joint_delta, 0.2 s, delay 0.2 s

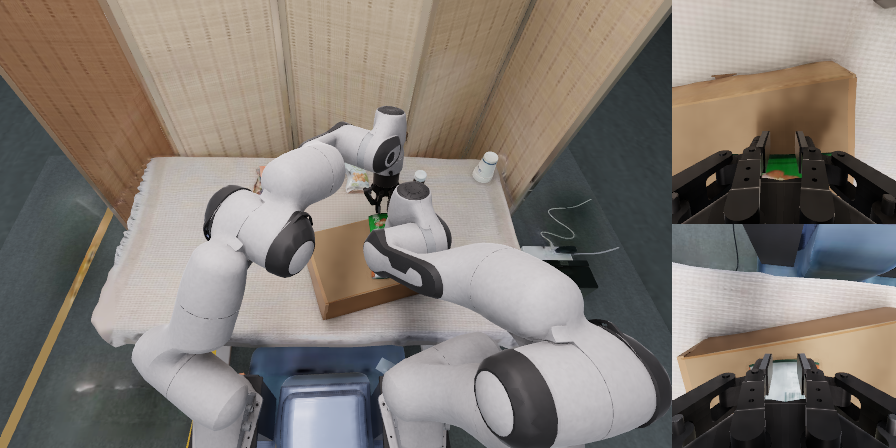R joints 22 -31 -14 -165 -9 130 145, 307 -199 191, -8 0 -100, -11 99 1, 24. L joints -33 37 -5 -81 -7 109 -86, 524 -191 190, -22 -5 -98, 11 -99 2, 24. Camera -157 -24 1125, 55 -2 -83, 0 -100 2

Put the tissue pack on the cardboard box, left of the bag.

R486481510471497497496499 L516519500518520495508500
